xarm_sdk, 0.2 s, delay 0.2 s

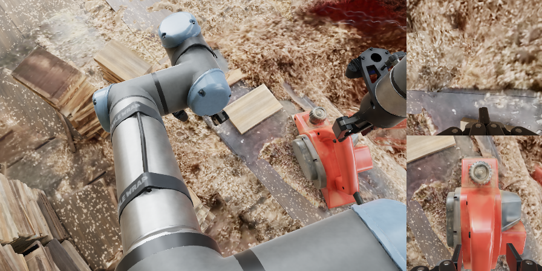R 416 -59 186, 0 1 -100, 17 -99 0, 53. L 524 219 65, -18 -25 -95, 85 45 -27, 0. Camera 194 281 811, 37 -3 -93, -9 -100 0
right.set_servo_cartesian([416.3, -58.5, 185.7, -179.7, -0.2, 9.7])
right.set_gripper_position(511)
left.set_servo_cartesian([524.3, 219.3, 65.5, -163.9, 7.4, 120.3])
left.set_gripper_position(0)

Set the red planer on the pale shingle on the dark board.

right.set_servo_cartesian([415.2, -59.8, 159.7, -179.8, -0.1, 9.7])
right.set_gripper_position(505)
left.set_servo_cartesian([524.1, 219.3, 65.4, -163.9, 7.4, 120.3])
